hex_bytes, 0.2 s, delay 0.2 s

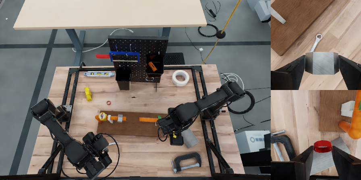R 176 867 190, -2 100 -6, 4 7 100, 28. L -193 896 105, 31 91 29, 63 3 -78, 48. Camera 1029, -3 89 45, 100 3 0

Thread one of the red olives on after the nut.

8308647A77F09677CCCC88917EF7EB7F47EA808A23
